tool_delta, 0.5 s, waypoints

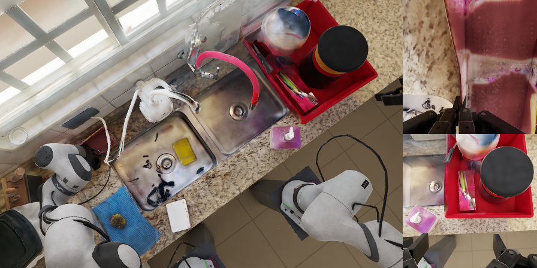R 552 750 253, -18 95 26, 85 2 52, 88. L -455 1170 84, 10 99 7, -58 0 82, 3. Camera 1214, 0 99 16, 100 0 0

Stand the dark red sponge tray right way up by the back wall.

R495510500498493502501 L500498499500500500497
